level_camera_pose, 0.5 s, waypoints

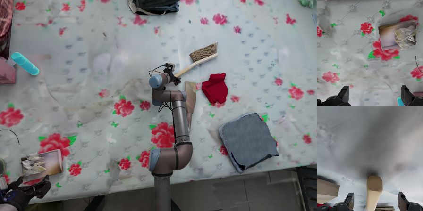R 303 1205 550, 60 64 47, -62 1 78, 75. L -374 816 -98, -2 88 48, -100 -1 -3, 88. Camera 1242, 13 96 25, 99 -14 0
R576801387560564547438501578075 L407704226498588548400499497088

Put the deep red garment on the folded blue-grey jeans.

R575792386560564547438500579088
